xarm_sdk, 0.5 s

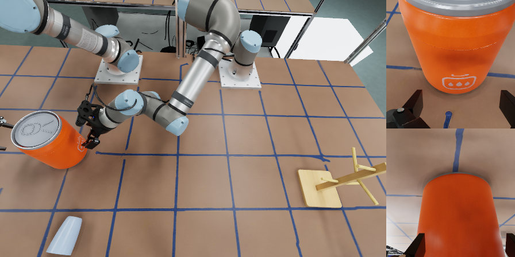R 547 -644 147, -6 74 -67, -100 -7 0, 88. L 529 -373 143, 6 -74 -67, -100 -8 0, 88. Camera 871 15 817, -49 6 -87, 1 100 6
right.set_servo_cartesian([547.3, -643.6, 146.5, 179.6, 48.0, -86.1])
right.set_gripper_position(842)
left.set_servo_cartesian([528.6, -372.7, 142.6, 179.8, -47.7, -85.1])
left.set_gripper_position(843)

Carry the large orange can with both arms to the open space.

right.set_servo_cartesian([547.4, -627.4, 134.8, 179.5, 48.0, -86.4])
right.set_gripper_position(849)
left.set_servo_cartesian([531.2, -392.8, 131.8, 179.9, -47.8, -85.2])
left.set_gripper_position(850)
